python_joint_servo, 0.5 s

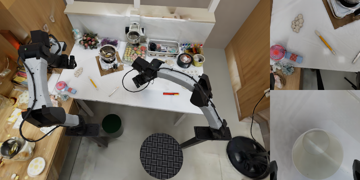R joints 57 133 125 -63 8 23, 302 33 114, 29 19 -94, 56 -83 1, 93. L joints 13 78 98 -85 7 12, 277 444 306, 45 -2 -89, -1 -100 2, 98. Camera -192 50 933, 46 3 -89, 3 -100 -2
right.servo_j([1.001, 2.319, 2.175, -1.105, 0.145, 0.394])
right.gripper.move(0.093)
left.servo_j([0.230, 1.361, 1.718, -1.476, 0.121, 0.208])
left.gripper.move(0.098)

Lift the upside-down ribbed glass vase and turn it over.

right.servo_j([0.992, 2.353, 2.128, -1.016, 0.140, 0.389])
right.gripper.move(0.092)
